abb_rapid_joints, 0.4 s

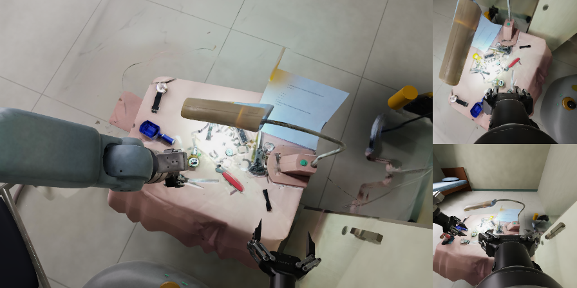R joints -78 37 16 138 62 -29 43, 427 -200 234, 82 14 -55, 15 -99 -2, 104. L joints -50 -67 114 -101 -102 24 -10, 479 72 103, 26 -20 -95, -88 -46 -14, 51. Camera 357 -67 949, 25 10 -96, 38 -93 0
T_ROB_R: MoveAbsJ [-78.4,37.1,16.3,138.4,62.3,-29.5,42.8], vmax, fine, tool0;
T_ROB_R: g_MoveTo 103.6;
T_ROB_L: MoveAbsJ [-49.6,-67.3,114.4,-101.3,-101.8,23.6,-10.3], vmax, fine, tool0;
T_ROB_L: g_MoveTo 50.9;

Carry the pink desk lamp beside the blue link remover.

T_ROB_L: MoveAbsJ [-52.7,-68.7,112.6,-101.6,-100.2,23.1,-7.7], vmax, fine, tool0;
T_ROB_L: g_MoveTo 51.2;
